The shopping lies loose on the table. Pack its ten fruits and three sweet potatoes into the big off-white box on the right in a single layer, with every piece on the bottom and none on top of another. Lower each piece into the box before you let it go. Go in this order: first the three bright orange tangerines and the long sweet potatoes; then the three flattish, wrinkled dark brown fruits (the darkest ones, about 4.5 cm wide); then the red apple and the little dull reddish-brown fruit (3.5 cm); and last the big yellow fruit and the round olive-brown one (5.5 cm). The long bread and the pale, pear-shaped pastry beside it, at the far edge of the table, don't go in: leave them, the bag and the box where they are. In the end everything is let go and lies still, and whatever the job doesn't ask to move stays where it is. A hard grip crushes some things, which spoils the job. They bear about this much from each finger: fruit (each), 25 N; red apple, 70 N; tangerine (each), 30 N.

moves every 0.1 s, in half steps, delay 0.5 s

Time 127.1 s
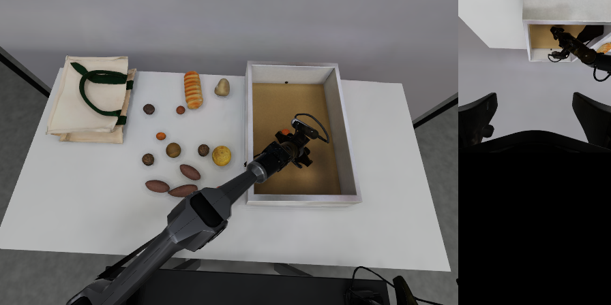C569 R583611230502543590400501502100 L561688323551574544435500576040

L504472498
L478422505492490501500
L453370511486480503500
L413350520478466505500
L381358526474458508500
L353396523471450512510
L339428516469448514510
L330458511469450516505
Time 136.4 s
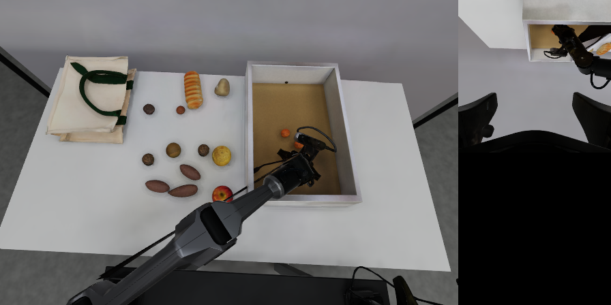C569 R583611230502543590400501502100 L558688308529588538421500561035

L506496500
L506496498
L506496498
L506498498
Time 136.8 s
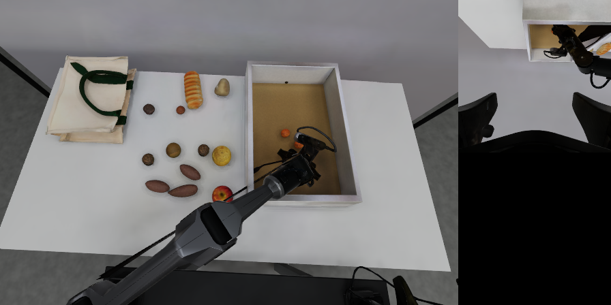C569 R583611230502543590400501502100 L559689308529587538421500561044

L504498498
L504498500
hold
hold
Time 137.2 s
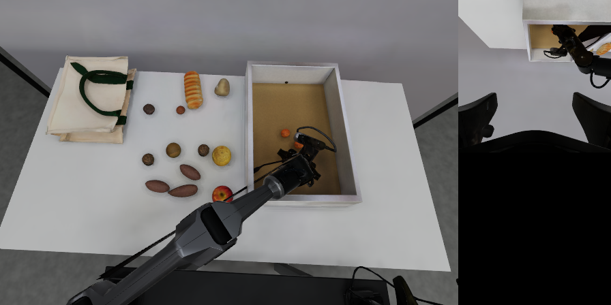C569 R583611230502543590400501502100 L559689308529587539421500561045

hold
hold
hold
hold
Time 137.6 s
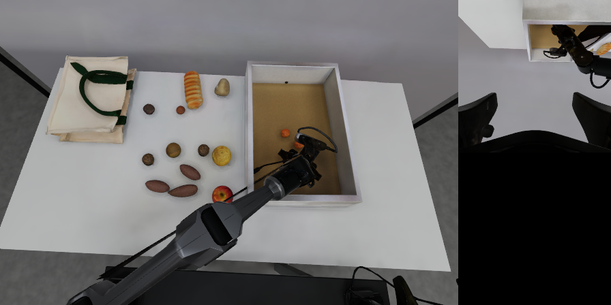C569 R583611230502543590400501502100 L559688308530587539421500561045

hold
L498484500
L500470500
L467422512496486498500
L433376524494470496500
R497500514496494496500 L396360533492452493500
R492500529494486494500 L366366543492442493500
R457508575485462481500 L342396538490440495512
R425516615478440467500 L331420529488440497512
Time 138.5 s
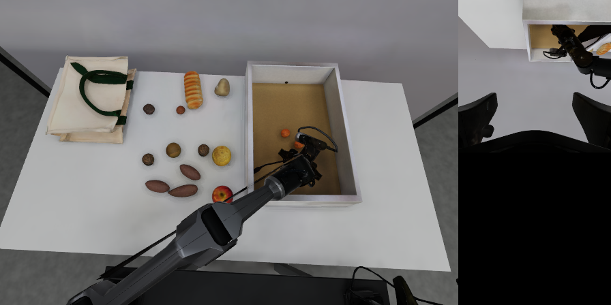C569 R583611230502543590400501502100 L558686308529588539420499560045

R395528617477428459500 L325442519488442499506
R413520578488446473500 L378466512492460499500
R398522565490448471500 L378474508494462498500
R380534560490444465485 L360482511494462500500
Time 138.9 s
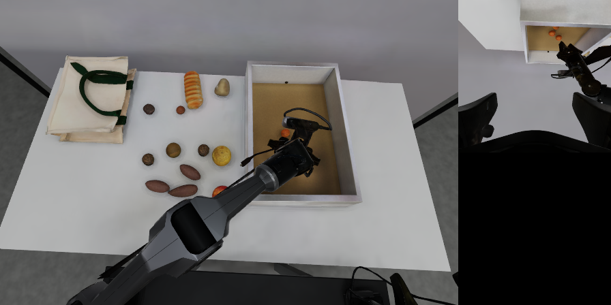C569 R581611234497547588400504494100 L542663313522588542407505536050

R351544558489432459485 L333486519492458501500
R339548546489428457478 L322488533492460499500
R334552541487428455485 L320492539494464498500
R334556541485430453479 L326494539494468498500
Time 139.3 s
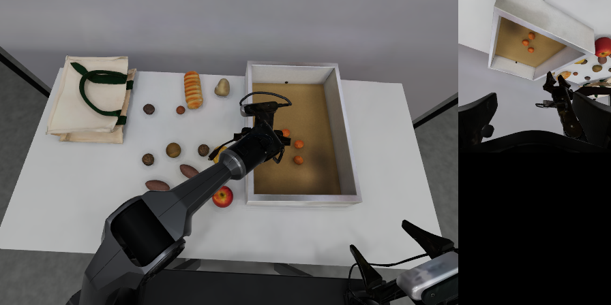C569 R565617249476562575412518457100 L519655315511590542401507510056

R334560543483432453484 L330494537492472499500
R339564546479436459492 L332492531492476499500
R343566550476440463500 L331488525492478499500
R347566554476446473500 L329486517492480499500
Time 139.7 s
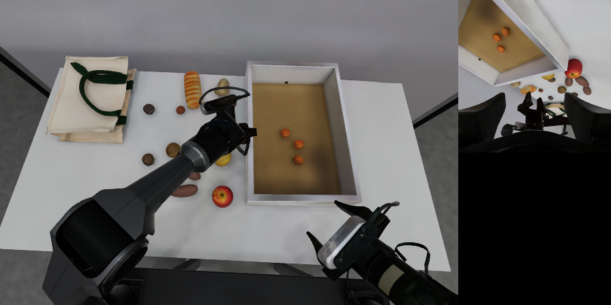C569 R540627257468577556442531425071 L491653319501592539401506487056

R351568554477452479500 L328484509492482499500
R353572553481460487500 L327484497492482499500
R355576551484466493500 L329484489492482497500
R357590545490472497500 L328484477494482496500
